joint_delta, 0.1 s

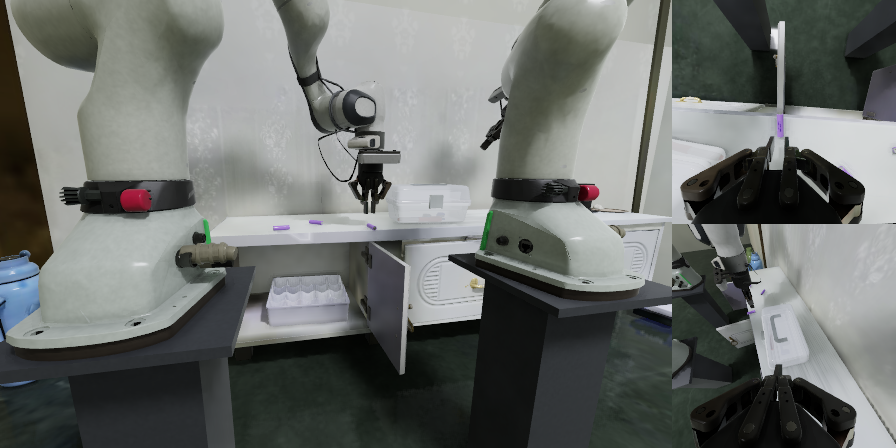R joints -122 29 83 -120 7 110 -112, 427 -552 588, 19 59 -79, 95 -31 0, 0. L joints -27 27 -21 -119 17 144 115, 387 -136 386, 0 0 -100, -9 100 0, 20. Camera -405 121 498, 96 -19 -19, -19 -98 0

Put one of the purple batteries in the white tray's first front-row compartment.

R500500500500500500500499 L495515506504508512494510
